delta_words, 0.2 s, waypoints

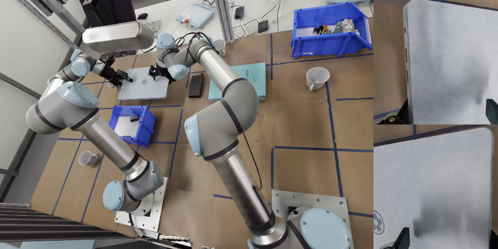R -430 783 706, -48 87 8, 86 49 -16, 88. L -652 778 743, 49 87 -8, 86 -49 -15, 88. Camera 927, -30 84 44, 94 34 0

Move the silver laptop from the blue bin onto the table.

R down 18 away 5 tipaway 0 L right 6 down 21 away 7 tipaway 0 close 1
